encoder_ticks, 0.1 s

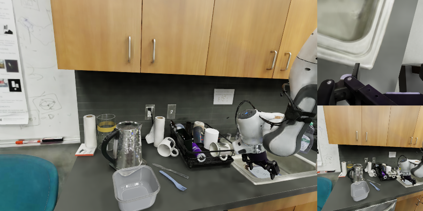R joints -44 4 9 -155 -66 151 -63, 294 -258 196, -17 -43 -89, -99 4 17, 87. Camera 55 516 670, 80 -54 -26, -55 -84 6
1547,2096,2152,284,1295,3762,1336,87

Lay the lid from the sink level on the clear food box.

1512,2198,2124,390,1313,3796,1281,87
